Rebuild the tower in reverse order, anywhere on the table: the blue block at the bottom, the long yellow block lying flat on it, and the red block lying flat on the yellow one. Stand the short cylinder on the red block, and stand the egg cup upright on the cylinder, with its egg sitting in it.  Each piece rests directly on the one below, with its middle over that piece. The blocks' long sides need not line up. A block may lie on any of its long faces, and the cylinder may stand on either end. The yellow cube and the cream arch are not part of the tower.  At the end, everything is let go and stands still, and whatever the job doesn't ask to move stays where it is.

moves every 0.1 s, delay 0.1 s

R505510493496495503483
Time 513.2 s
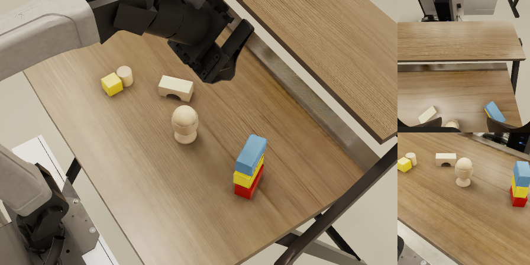C555 R507665396562567541554501416074

R510520485492490507483
R517538473486480513492
R520557465480471520509
R517570461476464525500
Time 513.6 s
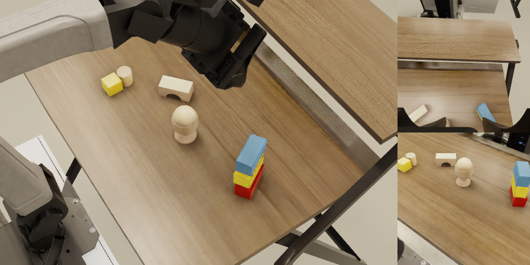C555 R514668390558571540559497419058

R511572461475460528500
R503558470481464524500
R498544476485469520500
R490526486492479514500
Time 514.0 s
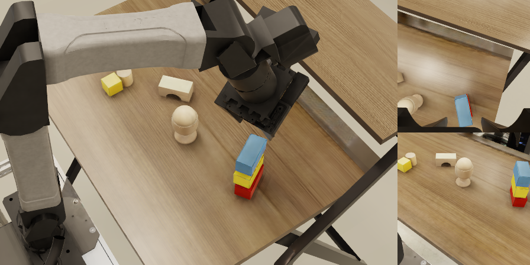C555 R523689377527591532582496443056

R489515493496486510500
R488510497499492508500
R490509499500495507500
R491510499500497507500
